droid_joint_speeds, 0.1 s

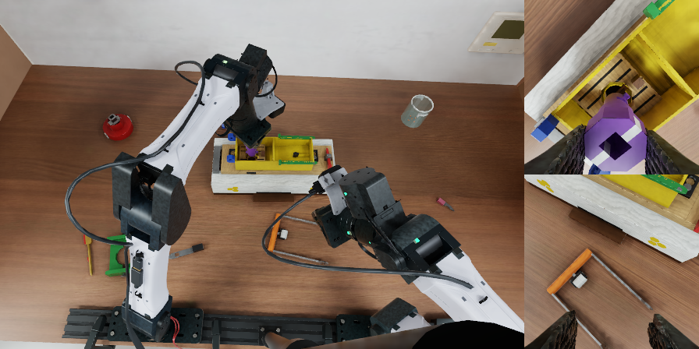R joints 34 55 49 -49 1 3, 215 -104 193, 49 31 -81, 52 -86 -2, 43. L joints -24 120 116 -77 4 19, 397 58 170, 12 -13 -98, -68 -73 1, 34. Camera -32 33 836, 45 0 -89, 3 -100 2

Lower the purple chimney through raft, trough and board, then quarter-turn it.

[0.00, 0.03, 0.01, -0.02, 0.00, 0.01, 0.51, 0.00, 0.00, 0.00, 0.00, 0.00, 0.00, 1.00]
